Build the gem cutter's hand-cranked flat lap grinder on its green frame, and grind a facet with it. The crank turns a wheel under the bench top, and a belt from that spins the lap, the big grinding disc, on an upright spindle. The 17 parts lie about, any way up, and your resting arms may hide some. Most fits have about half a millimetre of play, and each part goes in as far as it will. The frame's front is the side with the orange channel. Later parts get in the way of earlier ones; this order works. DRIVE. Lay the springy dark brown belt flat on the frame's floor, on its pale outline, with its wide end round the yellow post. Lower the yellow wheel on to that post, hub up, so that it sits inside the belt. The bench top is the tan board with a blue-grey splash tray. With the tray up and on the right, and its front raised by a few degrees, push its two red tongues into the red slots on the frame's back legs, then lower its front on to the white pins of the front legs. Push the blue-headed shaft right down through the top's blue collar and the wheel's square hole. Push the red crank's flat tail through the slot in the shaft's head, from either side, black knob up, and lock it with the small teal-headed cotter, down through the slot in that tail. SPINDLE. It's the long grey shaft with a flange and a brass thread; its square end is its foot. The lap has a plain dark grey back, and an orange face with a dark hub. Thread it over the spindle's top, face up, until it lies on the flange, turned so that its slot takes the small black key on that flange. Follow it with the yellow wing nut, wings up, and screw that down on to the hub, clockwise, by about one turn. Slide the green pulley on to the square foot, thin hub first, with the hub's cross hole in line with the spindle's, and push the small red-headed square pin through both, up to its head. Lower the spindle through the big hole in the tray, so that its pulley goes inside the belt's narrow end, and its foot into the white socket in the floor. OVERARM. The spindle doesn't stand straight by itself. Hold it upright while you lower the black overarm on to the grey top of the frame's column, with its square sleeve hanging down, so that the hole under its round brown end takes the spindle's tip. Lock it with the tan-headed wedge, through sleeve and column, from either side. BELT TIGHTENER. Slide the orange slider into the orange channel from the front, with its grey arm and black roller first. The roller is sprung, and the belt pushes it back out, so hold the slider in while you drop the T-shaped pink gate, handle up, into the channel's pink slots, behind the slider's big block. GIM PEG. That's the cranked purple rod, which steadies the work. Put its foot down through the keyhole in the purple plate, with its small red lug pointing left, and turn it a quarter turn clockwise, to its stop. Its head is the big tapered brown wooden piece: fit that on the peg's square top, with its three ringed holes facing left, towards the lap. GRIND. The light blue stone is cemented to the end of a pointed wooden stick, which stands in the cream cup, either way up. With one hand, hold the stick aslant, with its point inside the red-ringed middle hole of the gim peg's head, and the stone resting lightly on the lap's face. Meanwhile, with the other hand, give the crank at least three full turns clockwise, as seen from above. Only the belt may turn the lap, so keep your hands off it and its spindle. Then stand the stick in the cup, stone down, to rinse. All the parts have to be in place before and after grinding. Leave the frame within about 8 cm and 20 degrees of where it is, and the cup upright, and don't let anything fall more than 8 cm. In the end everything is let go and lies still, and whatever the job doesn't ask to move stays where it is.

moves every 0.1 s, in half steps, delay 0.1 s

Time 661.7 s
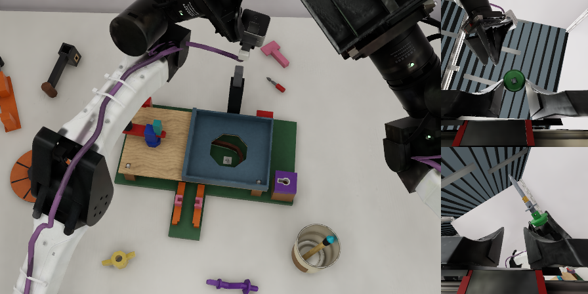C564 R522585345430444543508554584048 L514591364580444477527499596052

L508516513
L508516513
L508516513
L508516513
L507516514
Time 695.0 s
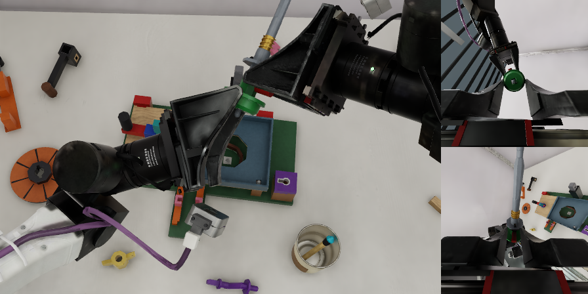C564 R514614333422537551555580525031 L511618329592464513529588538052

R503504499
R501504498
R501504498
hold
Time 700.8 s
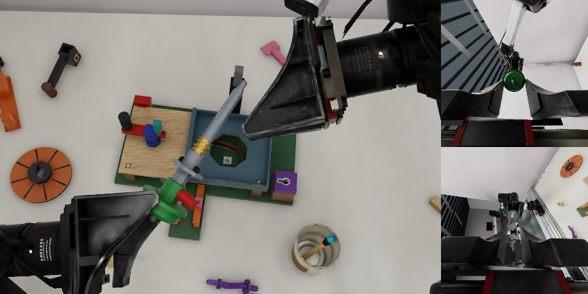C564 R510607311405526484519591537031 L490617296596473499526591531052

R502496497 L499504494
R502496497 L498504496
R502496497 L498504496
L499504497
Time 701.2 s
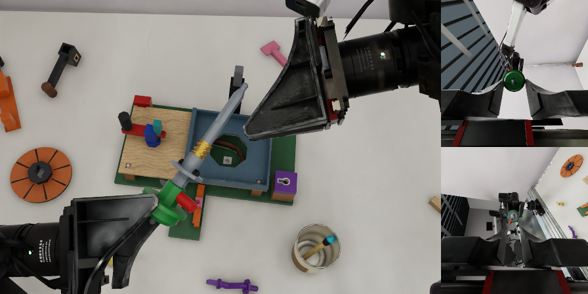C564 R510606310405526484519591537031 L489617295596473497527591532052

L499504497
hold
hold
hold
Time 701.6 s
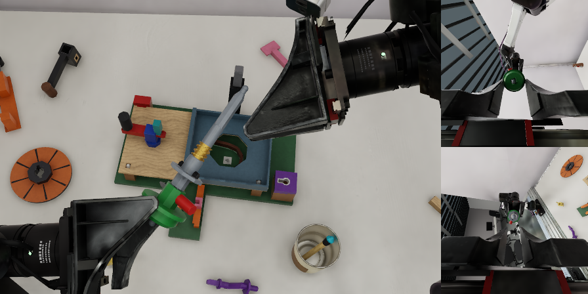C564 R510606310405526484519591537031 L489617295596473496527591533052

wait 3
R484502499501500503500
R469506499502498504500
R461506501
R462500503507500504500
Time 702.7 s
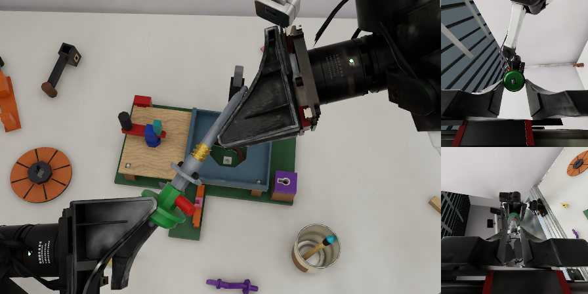C564 R503608308405525480516591538031 L489617295596473496527590533052

R480500508504508501500
R480502508504508501500
R484500509504508501500
R491498511504508501500
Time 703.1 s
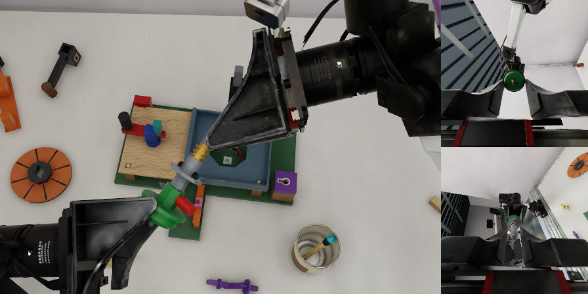C564 R501609308405525480516591538031 L489617295596473496527590533052

R495496511503508502500
R498496511503508502500
R499498509502506501500
R499496509504506501500
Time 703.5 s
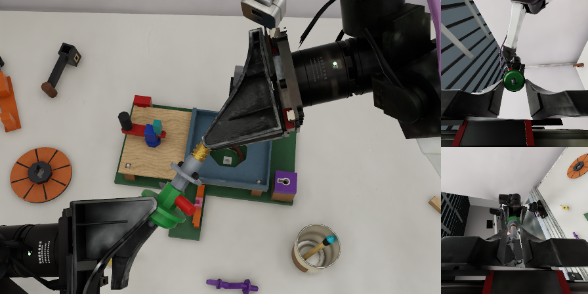C564 R500609308405525481516591538031 L489617295596473496527590533052

R500496507503506499500
R499498504
hold
hold
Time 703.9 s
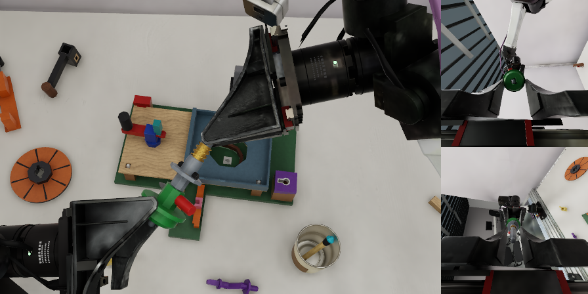C564 R500609309405525483517591539031 L489617295596473496527590533052

hold
hold
R499504502
R499504502
R499504502
R499504502
R499504502
hold
R499504502
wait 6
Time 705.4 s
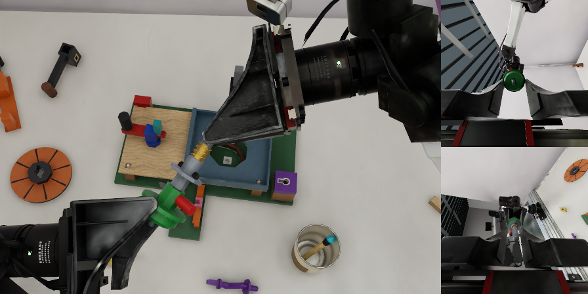C564 R500608309404525484517590539031 L489617295596473496527591533052

hold
hold
hold
hold
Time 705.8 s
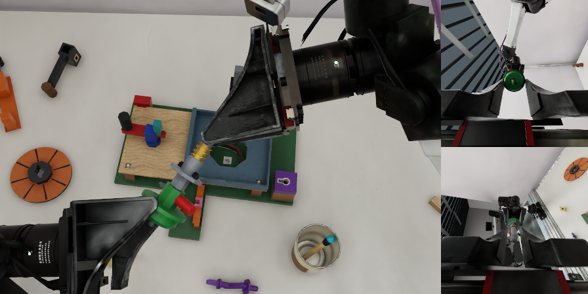C564 R500609310405525484517591538031 L489617295596473496527591533052

R501496498502500501468
R501496498502500501468
R501496498502498501478
R501496498502498501489
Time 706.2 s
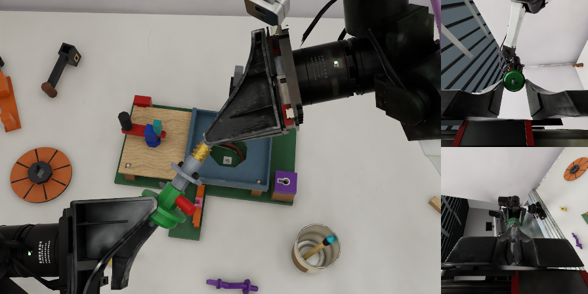C564 R500609310405525484518591538011 L489617295596473496527591533052

R501496498502500501489
R501496498502500501489
hold
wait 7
L500500500500500500524
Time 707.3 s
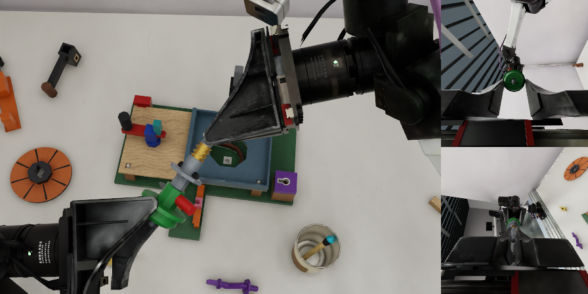C564 R500609310405525484518591538012 L489617295596473496527591533052

L500500500500500500524
L500500500500500500523
hold
hold
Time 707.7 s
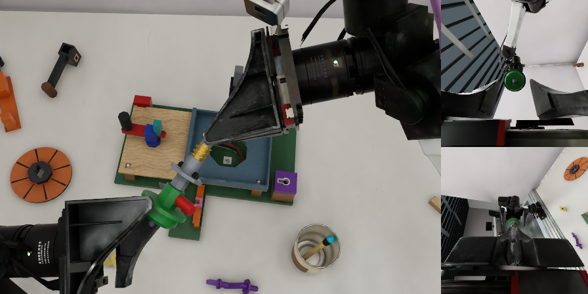C564 R500609310405525484518591538012 L489617295596473497527590533075

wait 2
L498502499
L496502499
L496502499
L497502498
L500504493
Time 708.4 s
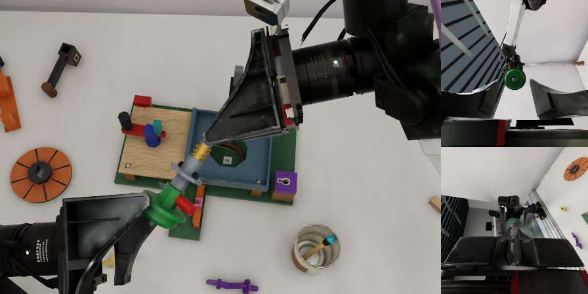C564 R500609310405525484518591538012 L488617296596472498527590534075

L502504494
L503506492
L503506492
L502506494
L503504495
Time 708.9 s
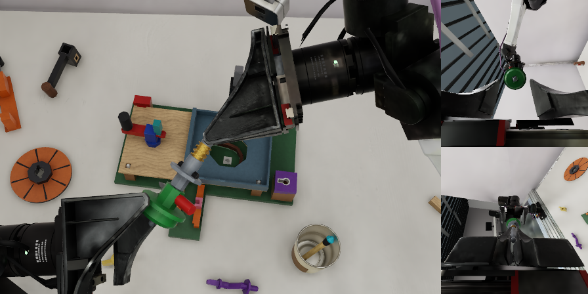C564 R500609310405525484517591539012 L488617295596472498527590533075

L501502496
hold
hold
hold
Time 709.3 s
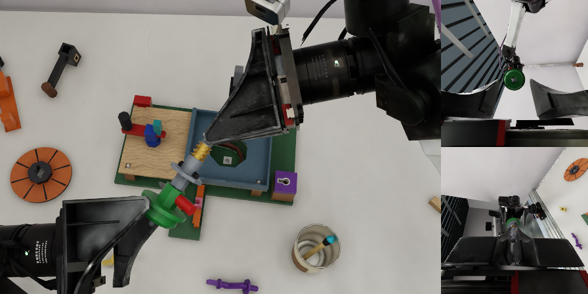C564 R500608309405525484517590539012 L489617295596473496527591533075

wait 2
R528502509499504497490 L484504502
R557502519499508494490 L470510502
R577502522498510492490 L460512499
R570524532498518482490 L455516499497504501516
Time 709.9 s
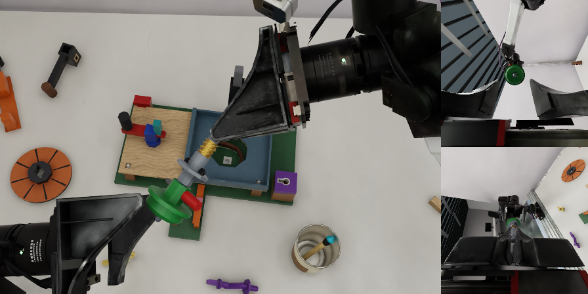C564 R505608313404526489520590539012 L484619297596473500526591533075

R546552536494520469490 L452520499496506502516
R520562528488514471490 L466514497496508502512
R507580540487518465490 L484526516483508503500
R499592555489522462490 L501532532471508504500
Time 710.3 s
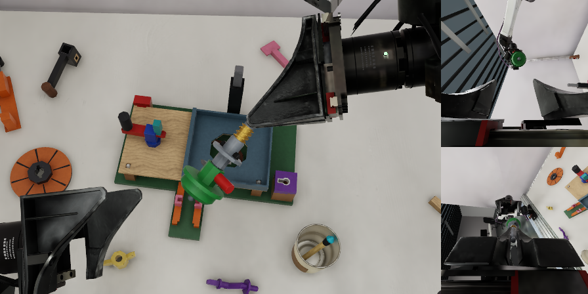C564 R512610316406534497530587539012 L477622299596473502525591532091

R498586554490520464490 L503534538469504503500
R496596560491524460490 L505542554460500502500
R492604562491524456490 L506546559456500502500
R494590552494520462490 L504538551462500499500
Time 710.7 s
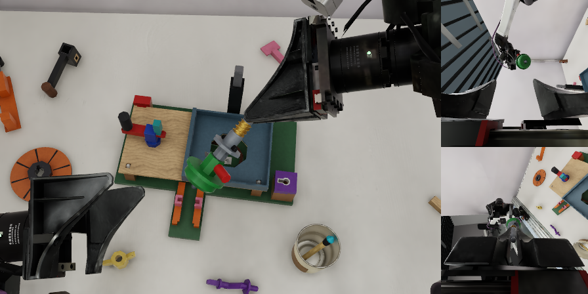C564 R512619323412547507546582534012 L478627304597475503524596517091

R494598556493524460490 L506546559457498500500
R498604561496526456490 L508550560453496498500
R498592549495522461490 L507538548461496498500
R497602558496524459490 L508546553456492497500
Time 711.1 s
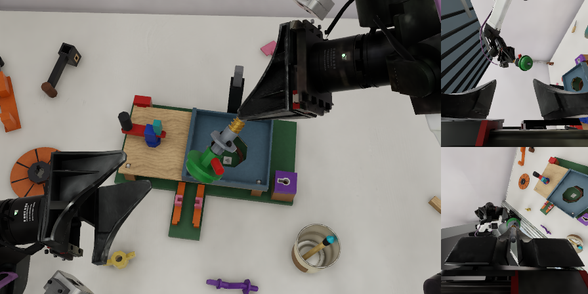C564 R511626327420558515559574531012 L479634311597477507523597501091

R498610564497528455490 L511558563449492497500
R499616569500534450490 L514574572439490498500
R498618575506536448490 L517588576432490501500
R501616578508538448490 L518594570431488502500
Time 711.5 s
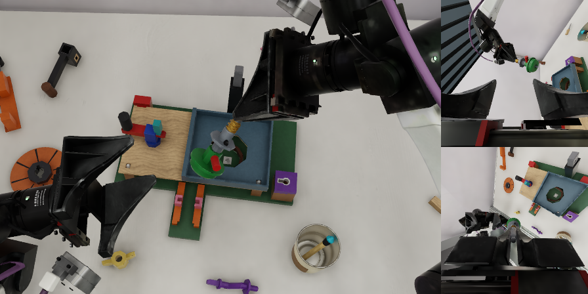C564 R511637333433570523574562525012 L480641318597479513523596483091

R507612579513540448490 L517594562434488502500
R508602578517540449490 L517596554436488503500
R510598574520540448490 L516604552435488504500
R509576562515530460490 L511582538449490504500
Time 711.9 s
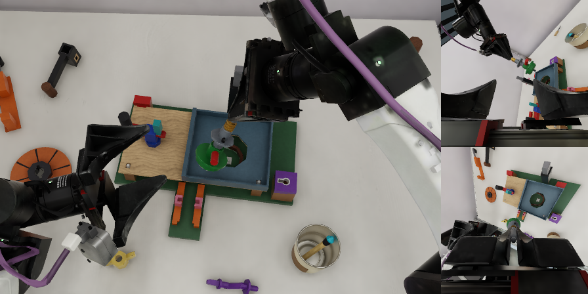C564 R511649340453581536588544517012 L483654325597486522523587456091

R512572558517530461490 L512582529452490507500
R514572558518532459490 L514586526451490508500
R514564548516528465490 L513574521460492507500
R511570545518528462490 L512586518455492511500
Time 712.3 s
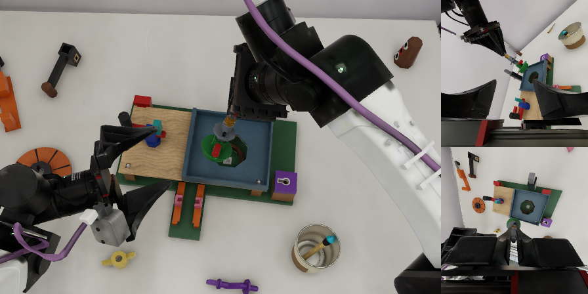C564 R512656346471583548596528509012 L484667329596495528522575437091

R512574547521530461490 L511590517453492509500
R514562543519526465490 L512576511460494509500
R512572544523528462490 L512586508456494512500
R514580543526530462490 L511588502455492513500
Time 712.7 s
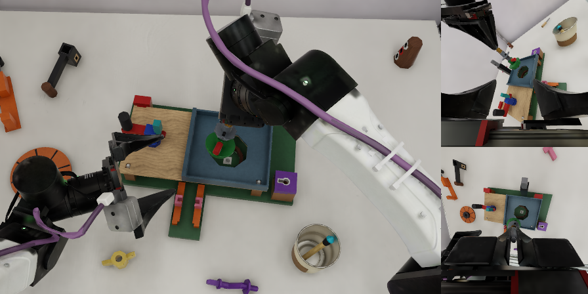C564 R512662349483582555598517504012 L485677330595503531522564427091

R516574537523526465490 L509574501462494511500
R513580531519522472490 L509552501473496508500
R512574529516516479490 L506528502485498504500
R514574526511514483490 L506510499493500503500
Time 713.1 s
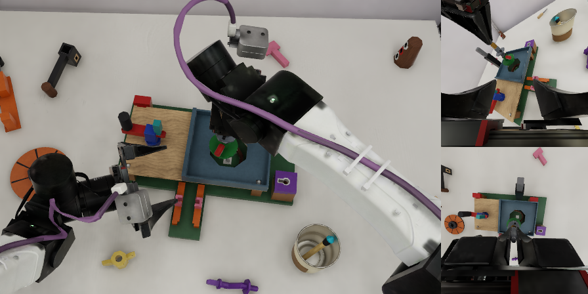C564 R512671352496579561600506498012 L485686330594512533522553418091

R513556521509512487490 L507506500
R511542519509510489490 L508504498
R512538518509510489490 L508504498
R516542513508510488490 L506504499
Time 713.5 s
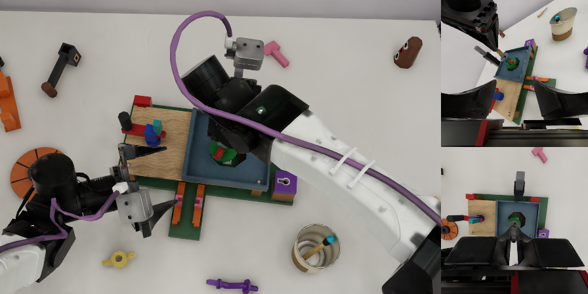C564 R512678353498578563600505497012 L485687330593513533522552417091

R517538511506510487490 L503500502
R517532511508510488490 L502496504
R516532508505508489490 L502492504
R516536506505508489490 L502490504
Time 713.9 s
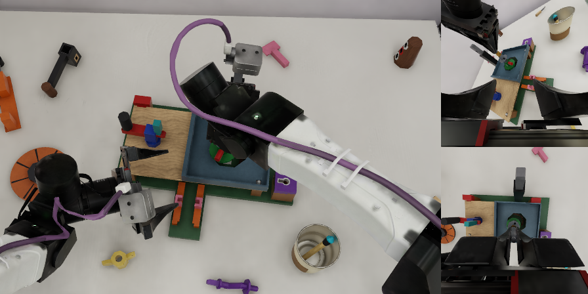C564 R512683354499577564600505496012 L486688330593515533522550416091

R516532506503508488490 L502490504
R514524507505508489490 L501494503
R516522506505506489490 L502496501
R516522506503506488490
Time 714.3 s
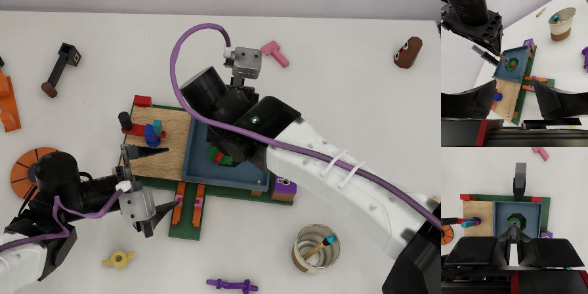C564 R512684354499577564600505496012 L486688330593514533522550416091

R517522504503506488490
R516522506503506488490
R516522506503506488490
R515522503502506489490
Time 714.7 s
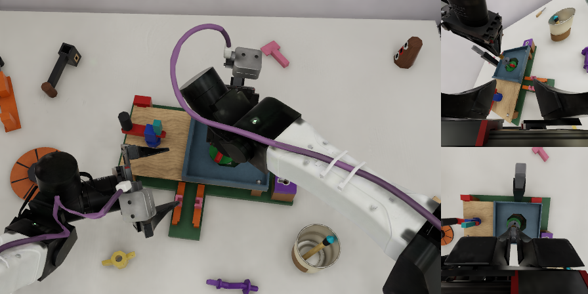C564 R512684354499576565600505495012 L486688330593514533522550416091

R515522503501506488490
R515522503499506490490
R515522503499506490490
R515522503499506490490
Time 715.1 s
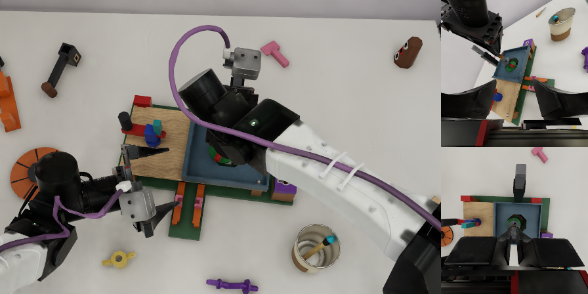C564 R512684354500575566600505495012 L486688330593514533522550416091

R516522501498504489490
R514520500497504491490
R514520500497504491490
R513520499497502491490
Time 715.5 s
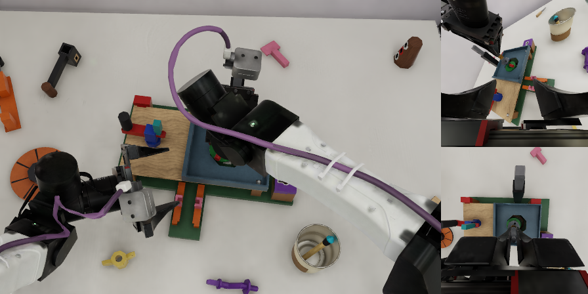C564 R512684355501575567600504494012 L486688330593514533522550416091

R508520496496500492490
R504520493496500495490
R508528496497500493490
R509532494497502493490
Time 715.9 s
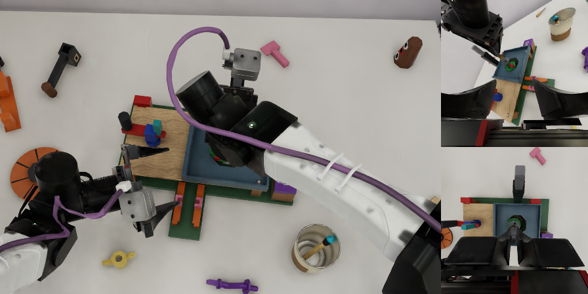C564 R512684355502574568600504494012 L486687330593514533522551416091

R512536493496502492490
R514542493494502491490
R516546491492502490490
R517550489491502489490
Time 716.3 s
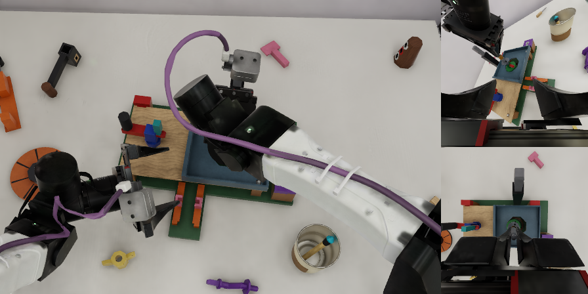C564 R512684355503571571600503492012 L486687330593514533522551417091

R515550488488500489490
R514550486485498490490
R514550483485496490490
R513550480482496491490
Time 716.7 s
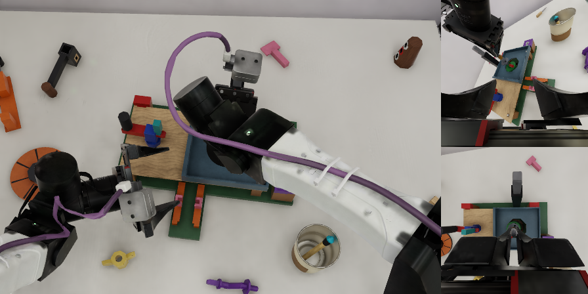C564 R512684356505569572599504490012 L486687330593514533522551417091

R513550480482496491490
R512550479481494489490
R513550477481494489490
R513550477481494489490
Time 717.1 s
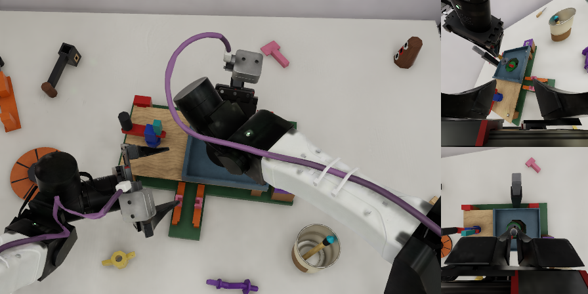C564 R512684357505568573599504489012 L486687330593514533522551417091

R513522484494502491490
R514494493507510493490
R518490488509512489490
R523484487511514488490
R518480491508510491490
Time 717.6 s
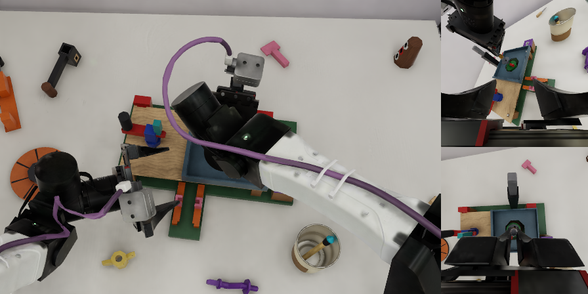C564 R515685356513565575599499484012 L486687330593514533522551417091

R506472492507506497490
R499474494
R499476494
R496476495
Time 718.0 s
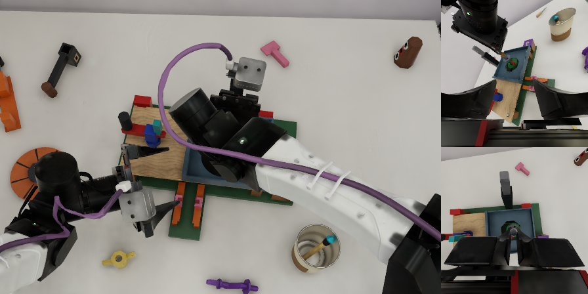C564 R516685356516563576598497481012 L486687330593514533522551417091

R495476497
R495476497
R496476499
R497476501
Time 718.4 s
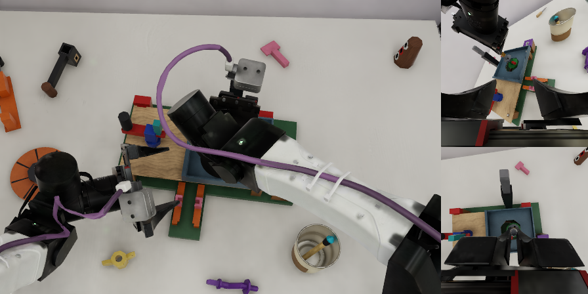C564 R516685355516564575598497481012 L486687330593514533522551417091

R498478503
R498482503504498505490
R498486503
R498488503
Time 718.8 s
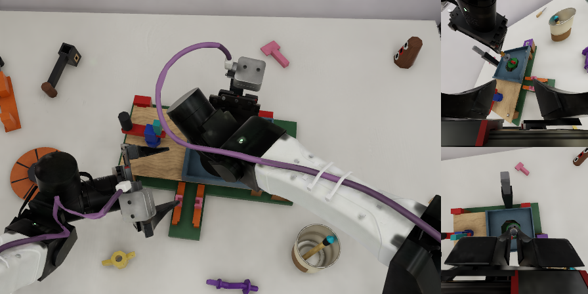C564 R516684355516564575598497481012 L486687330593514533522551417091

R498488503
R498488503
R498490503
R499496502
hold
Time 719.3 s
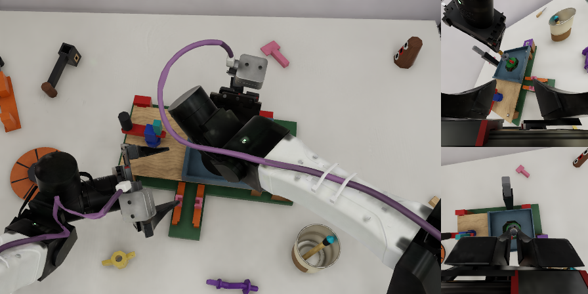C564 R516681356515562577598499482012 L486687330593514533522551417091

R501510498
R502512497
R502514497
R502512497
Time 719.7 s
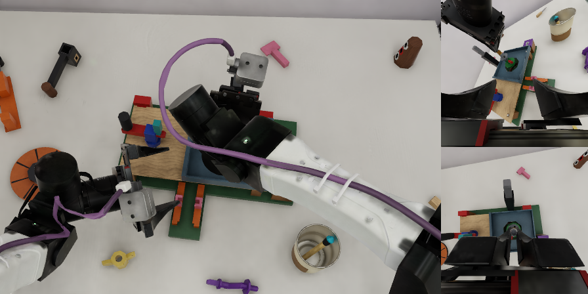C564 R516681356514562577598500482012 L486687330593514533522551417091

R499508497
R498506499
R498504499
R498504499
R497510498500500500490
R493514496503500499490
R495514497
